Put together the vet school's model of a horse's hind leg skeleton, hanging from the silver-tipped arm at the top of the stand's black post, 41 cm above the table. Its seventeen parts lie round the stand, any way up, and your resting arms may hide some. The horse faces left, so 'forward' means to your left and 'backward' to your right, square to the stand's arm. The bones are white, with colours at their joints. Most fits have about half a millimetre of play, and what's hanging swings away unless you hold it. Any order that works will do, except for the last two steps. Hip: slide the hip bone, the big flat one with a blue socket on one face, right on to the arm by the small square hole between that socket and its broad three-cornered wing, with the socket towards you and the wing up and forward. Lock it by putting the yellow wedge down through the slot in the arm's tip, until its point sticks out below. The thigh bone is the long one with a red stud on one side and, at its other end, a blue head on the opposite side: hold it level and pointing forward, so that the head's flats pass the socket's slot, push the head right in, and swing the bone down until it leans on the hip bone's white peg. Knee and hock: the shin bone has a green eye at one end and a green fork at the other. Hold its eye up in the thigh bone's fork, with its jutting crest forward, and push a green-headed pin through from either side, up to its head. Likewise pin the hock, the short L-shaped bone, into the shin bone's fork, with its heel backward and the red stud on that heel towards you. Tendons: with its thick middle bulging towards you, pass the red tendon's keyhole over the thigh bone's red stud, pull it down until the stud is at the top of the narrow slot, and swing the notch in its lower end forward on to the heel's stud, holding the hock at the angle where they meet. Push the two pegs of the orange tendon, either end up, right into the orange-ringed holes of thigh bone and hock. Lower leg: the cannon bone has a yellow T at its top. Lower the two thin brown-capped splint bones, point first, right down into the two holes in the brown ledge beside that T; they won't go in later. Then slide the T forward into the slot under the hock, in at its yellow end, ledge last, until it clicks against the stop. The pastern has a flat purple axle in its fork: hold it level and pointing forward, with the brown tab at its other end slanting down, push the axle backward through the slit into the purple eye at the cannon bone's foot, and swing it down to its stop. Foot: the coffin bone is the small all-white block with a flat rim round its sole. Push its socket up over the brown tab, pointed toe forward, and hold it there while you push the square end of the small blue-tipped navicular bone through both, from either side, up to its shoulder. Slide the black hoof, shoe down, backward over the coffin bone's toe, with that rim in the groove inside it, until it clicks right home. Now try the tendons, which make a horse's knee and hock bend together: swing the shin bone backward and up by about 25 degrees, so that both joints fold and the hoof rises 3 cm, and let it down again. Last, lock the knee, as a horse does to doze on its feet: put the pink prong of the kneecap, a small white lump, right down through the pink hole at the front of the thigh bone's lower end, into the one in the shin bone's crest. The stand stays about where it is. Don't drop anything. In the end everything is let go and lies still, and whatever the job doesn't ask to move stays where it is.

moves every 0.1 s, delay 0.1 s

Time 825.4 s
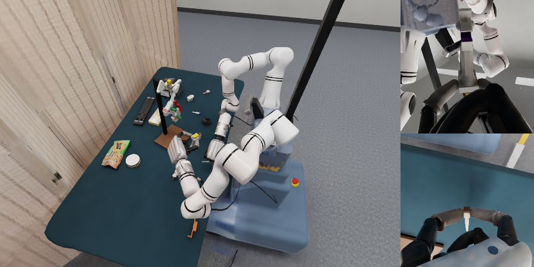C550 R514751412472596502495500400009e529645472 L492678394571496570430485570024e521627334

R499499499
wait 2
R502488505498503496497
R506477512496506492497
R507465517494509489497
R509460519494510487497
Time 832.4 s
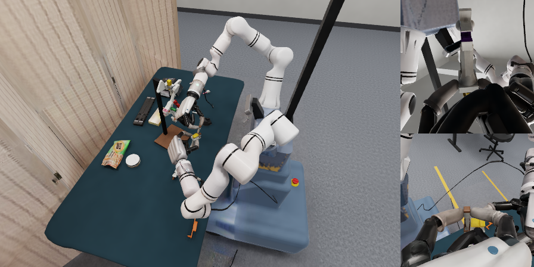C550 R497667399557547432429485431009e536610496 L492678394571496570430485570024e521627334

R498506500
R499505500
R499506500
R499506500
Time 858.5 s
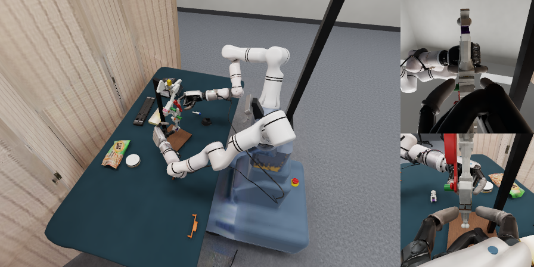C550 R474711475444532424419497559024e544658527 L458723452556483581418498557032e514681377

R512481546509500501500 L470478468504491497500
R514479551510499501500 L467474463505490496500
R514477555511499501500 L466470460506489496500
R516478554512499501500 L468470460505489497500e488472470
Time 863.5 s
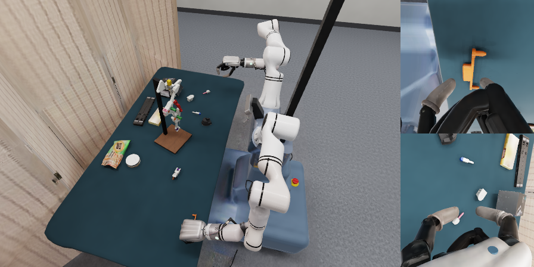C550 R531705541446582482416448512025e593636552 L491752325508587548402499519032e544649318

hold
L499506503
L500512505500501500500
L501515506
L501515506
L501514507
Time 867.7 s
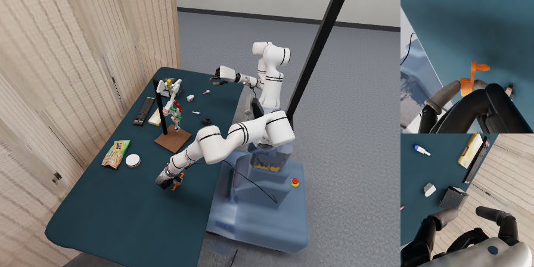C550 R515701516415552511448424462025e591665547 L470749383565574519425556535016e506629357

R488497474514496512500 L496470541481504498490
R488496472513495512500 L498465536480503502490
R488496472514495512500 L500462533480501504490
R489495471514495512500 L501458529480502507490
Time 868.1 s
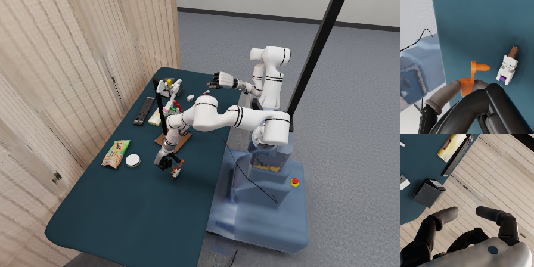C550 R510699506407534516464426444025e588673543 L469737398566575498427565520016e504622381

R489496471514495512500 L505456528482500508490
R490496471513495512500 L508454525483500510490
R491496471513495511500 L510452524484499512490
R492496471514495511500 L512450522485499513490
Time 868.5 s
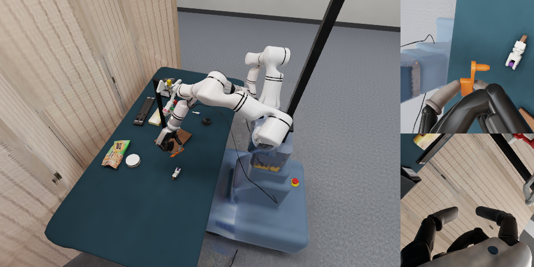C550 R506698496402514515479435427025e581678539 L471719408557580479419559503016e512615402

R492496471514495512500 L514449521486499514490
R493496471514494512500 L518448519488498516490
R494495470514495512500 L521447517489498517490
R495495471514495512500 L523446515490498517490
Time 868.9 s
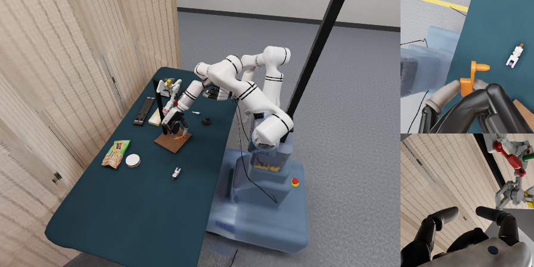C550 R503696485401494510494450414025e574680536 L478698416540585466409540490016e525609416

R496496470514495511500 L525448514491498517490
R496496470515495511500 L524454511493499516490
R497497470514495511500 L522461508495499514490
R497496472514495512500 L512479504497499507490
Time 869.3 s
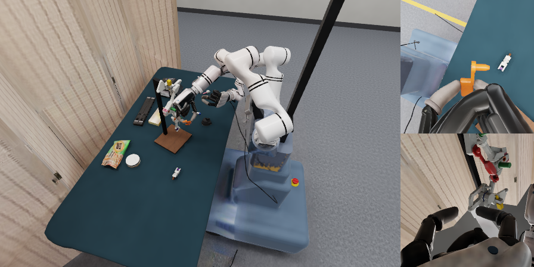C550 R502694474403477501506469405025e567678534 L487678420522588457403516485016e539605424

R498496471515495512500 L504494502
R499496470515495511500
R499496470515495511500
R499496471515495511500
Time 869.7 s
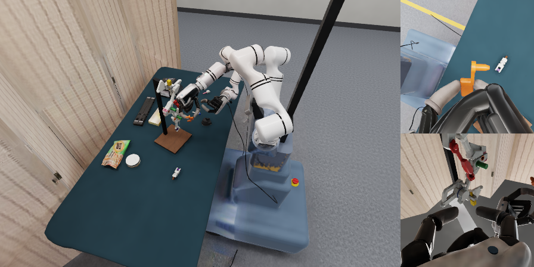C550 R501693462408461489515492401025e561674534 L489675421518588456402512484016e542605426

R500496471515495511500e488486501
R501496471515495512500e488485501
R501496471515495512500
R501496470515495511496
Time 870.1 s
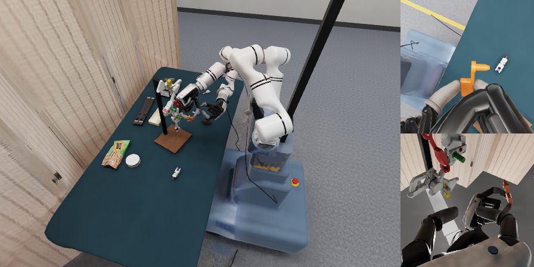C550 R501691451417450474520516403025e555668534 L489675421519588456402512484016e542605426

R502496470515495512500
R502496471515496512500
R502496471515496511500
R501497476512496509500
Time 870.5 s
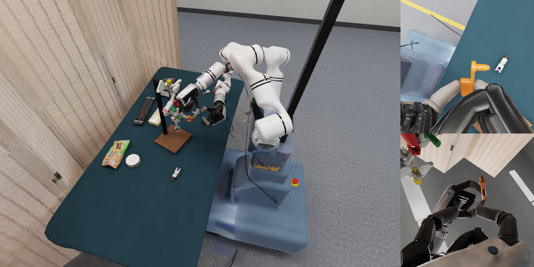C550 R502690439428444459521540411025e550660533 L489675421519588456402512484016e542605426

R501498482509497507500
R501499488506498504500
R501498492504499503500
R501499496
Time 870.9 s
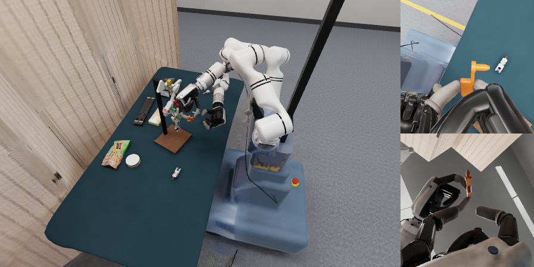C550 R502689433434444450520551417025e547654532 L489675421519588456402512484016e542605426

R500499498
hold
hold
R491492493501499500500
R483485488503498500500
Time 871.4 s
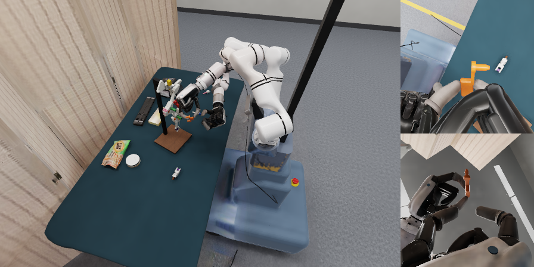C550 R502689432435444449520553418025e546653531 L489675421519588456402512484016e542605426

R479480485502498501500
R480481484
R482483484
R484485485
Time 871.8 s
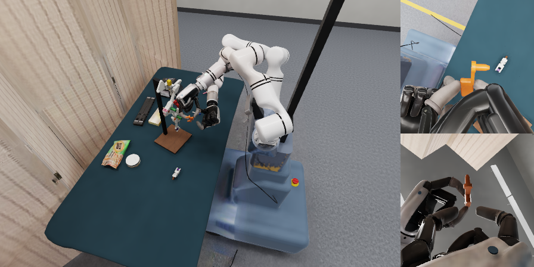C550 R494682426436445446521555419025e541647527 L489675421519588456402512484016e542605426

R488489488
R491491491
R495496495500500500474
R498498498500500500474
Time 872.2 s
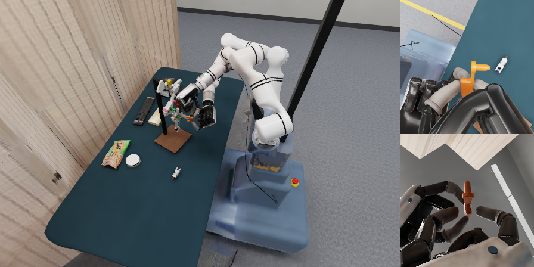C550 R489678422436445446521555419018e538645524 L489675421519588456402512484016e542605426

R500500499500500500494
R500500500500500500495
R500500500500500500495
R500500500500500500495
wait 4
L500500499500500500520
L500500499500500500520
L500499500500500500514
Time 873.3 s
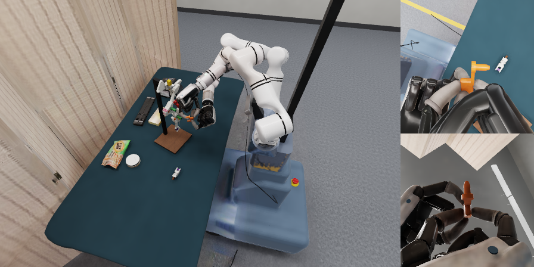C550 R489678422436445446521555419010e538645523 L489675421519588455402512484019e542605426

hold
L500500502
hold
hold
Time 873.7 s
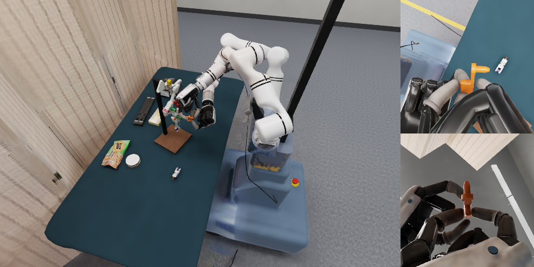C550 R489678422436445446521555419010e538645523 L489675421519588455402512483023e542605426

L499495504
L498490506
L497484509
L496481510
L495479511
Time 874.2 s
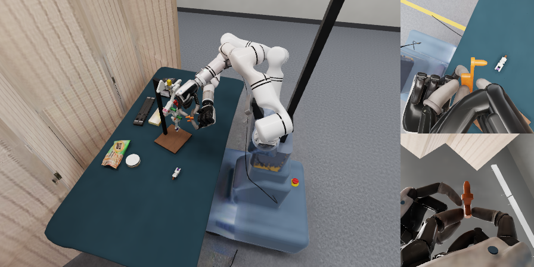C550 R489678422436445446521555419010e538645523 L488671423519587455402513484023e542604426

L496480510
L498488506
L499496502
hold
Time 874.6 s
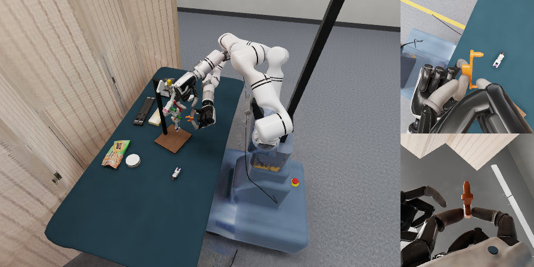C550 R489678422436445446521555419010e538645523 L487664427519588456402513484023e543605426

hold
L484499494501500498500
L468499488503500496500
L454498479506500496500
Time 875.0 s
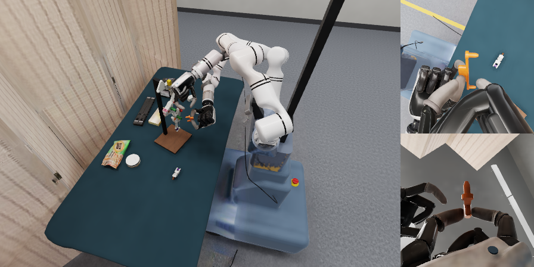C550 R489678422436445446521555419010e538645523 L483664425520588456402515485023e540604424

L449498474507500496500
L448498467506499497500
L450499465506499497500
L453500461505499498500
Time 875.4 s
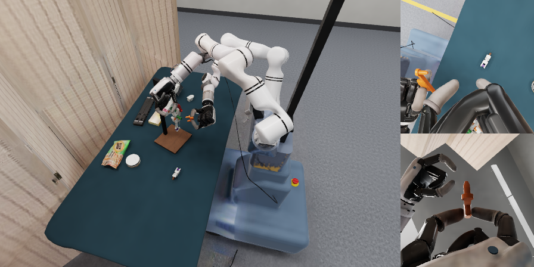C550 R489678422436445446521555419010e538645523 L463663415525589463403522487023e529602414

L455501458505498499500
R501485497497501498496 L459503454504498499500
R501469495494501496496 L461504452504498499500
R499454493491503494496 L466505448504498500500
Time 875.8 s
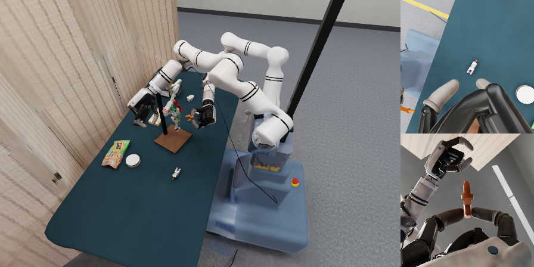C550 R489676422436445447521554418010e538644524 L448664401527591468404525487023e521602404

R497448492490504494496 L469507447504497500500
R495445493488506493496 L474508445502498500500
R493446495489508493496 L476510444502497500500
R490456499490511494496 L481512442502497500500
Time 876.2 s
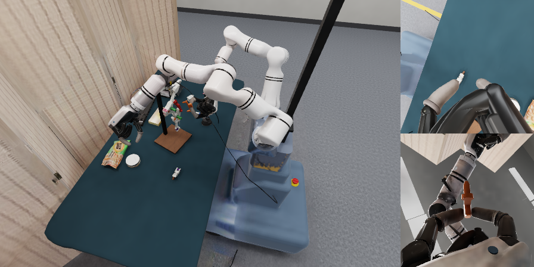C550 R488653419427444461519537409010e540639527 L434666377529592473404526486023e515603390

R487464502491514495496 L484514442503497500500
R486489507493516494496 L490515441502497500500
R487508510495516495496 L493517441502496500500
R487534514498517495496 L498519441502497499500
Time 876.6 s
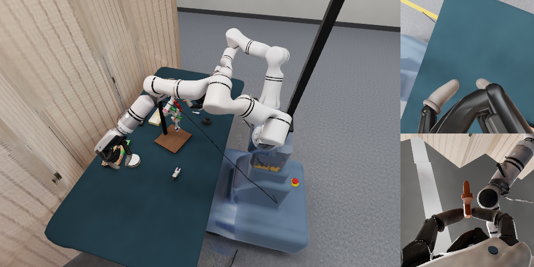C550 R483641421420442483500528404010e544649530 L428672355529593476405526483023e512605377

R489545515499516496496e521564491 L502521441502497499500
R491555515500514497496e518546490 L508523443503496499500
R493556516501513499496 L511526445503497499500
R496552516504512504496 L515528447503497499500
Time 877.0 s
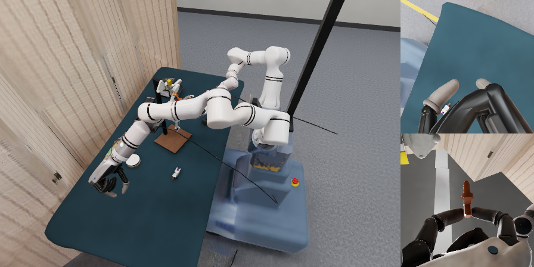C550 R479659427418443501479529407010e552672528 L429680332531593480406528480023e512607365

R497551515505511504496 L519529448503497498500
R499550514506510505496 L524530451504497497500
R499550514506509506496 L527533455505497498500
R500550515507509507496 L531535461506497498500
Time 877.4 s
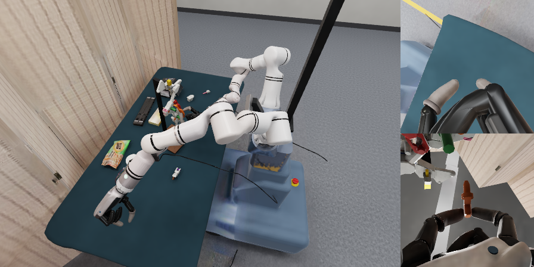C550 R477678433422438508464534413010e557682524 L435690314534593485407531479023e514609356

R500549514507509507496 L534536463506498497500
R501543512506507506496e500514479 L538538470508498497500
R501536510506506506496e498511479 L540540476509498497500
R495517508503503504496 L543540484510499497500
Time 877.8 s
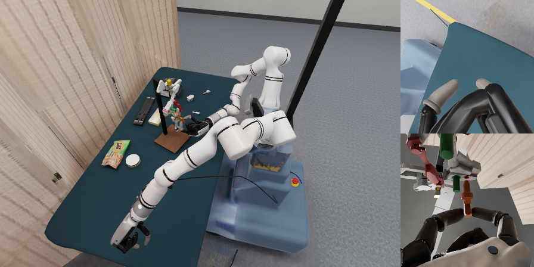C550 R476700441430430511449539423010e560689517 L450707299539592495409537480023e519613343

R489504506 L544540489511499498500
R492496503 L545540499513500498500
R497498501 L546539506514500499500
R500499498 L545537517516501500500
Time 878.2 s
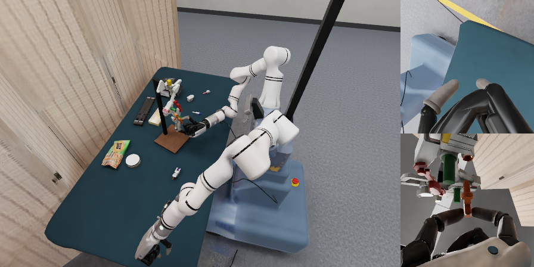C550 R473703444431428511447539425010e558689514 L467723297542590508410543488023e529618331

R501499498 L544536524517502501500
R501498497e493496498 L539530535519502503500
R501499497e492496498 L537526541519502504500
L528516547519504506500
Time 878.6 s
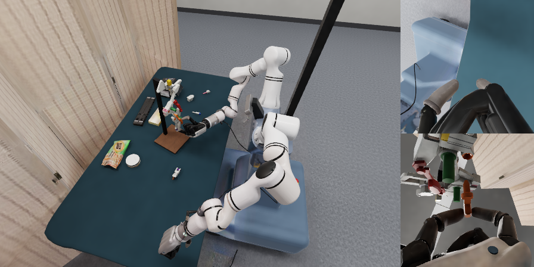C550 R473703444432428511447539425010e557689514 L483736308541587525409542504023e549629318

L522510549518505508500
L513501550517504510500
L509496550517504512500
L503488547515505514500
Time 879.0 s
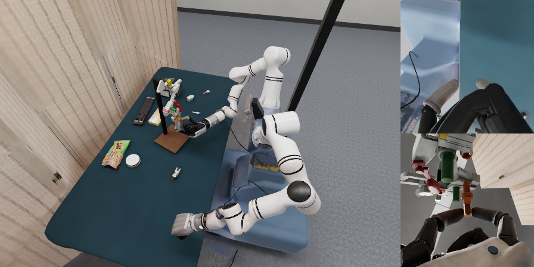C550 R473703444431428511447539425010e556688514 L490738328534584542406527521024e570644315

L500483545514504514500e539536513
L495476542513503516500e533532516
Re494496498 L494473539512502517500
Re493496498 L493469534511501517500
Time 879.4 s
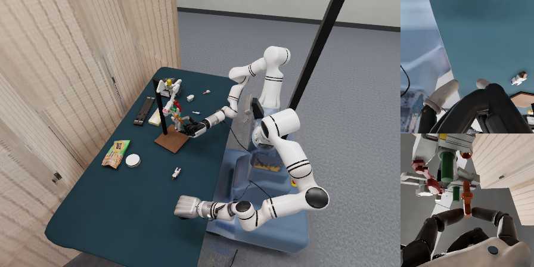C550 R473703443431428511447539425010e556688514 L489731345519582554405502530024e585659321

L491465530509500518500
L490461524508499519500
L491459521508498519500
L493465514506498515500
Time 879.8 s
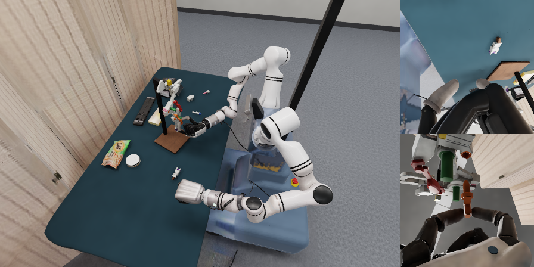C550 R473703443431428511447539425010e555687513 L486717356499578563408474530024e594671330

L495473509505498511500
L496483504503498507500
L498488503502499505500
L499494501
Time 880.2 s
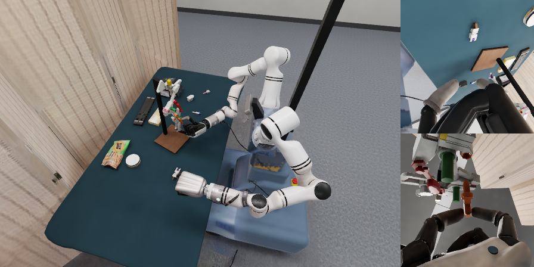C550 R473703443431428511447539425010e554687513 L483707360487573567412460526024e598677337

Re495497498 L500497501
Re495497498
hold
hold
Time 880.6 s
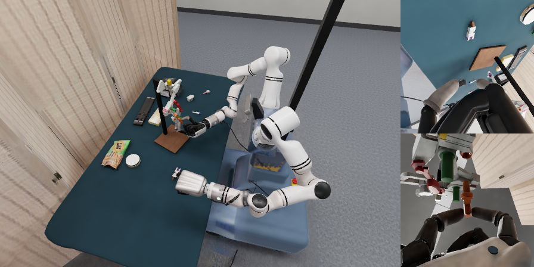C550 R473703443431428511447539425010e553686513 L483706360486573567413459526024e598678338

hold
R495500504
R490500508
R487498510499500500496
R488498508
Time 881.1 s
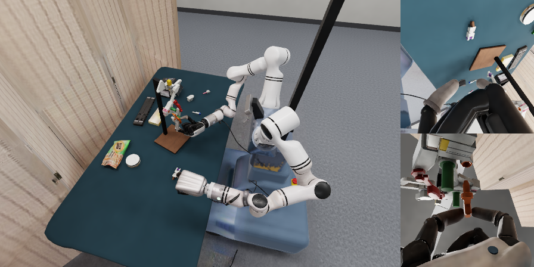C550 R471703446431429512447539424010e552686513 L483706360486573567413459526024e598678338

R492498504
R496498502
R497498501
R496498502
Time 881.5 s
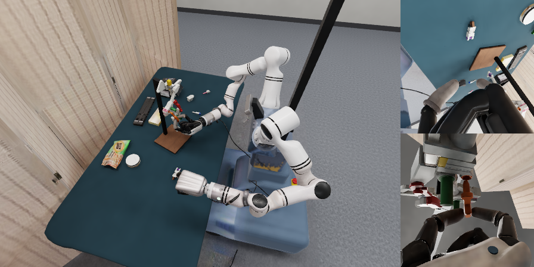C550 R468703448431429512447538424010e551685513 L483706360485573567413459526024e598678338

R497498502
R497498502
R497499502
R496499502
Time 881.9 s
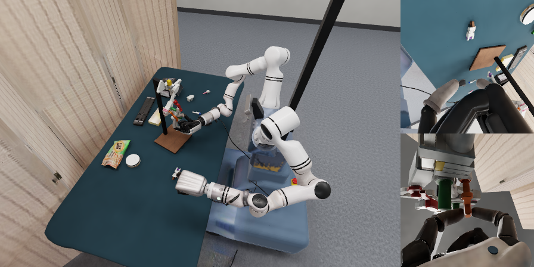C550 R467703449431429512447538424010e550684513 L483706360485573567413459526024e598678338

R496499502e493495496
R496499502e493495497
R496500502
R497500502
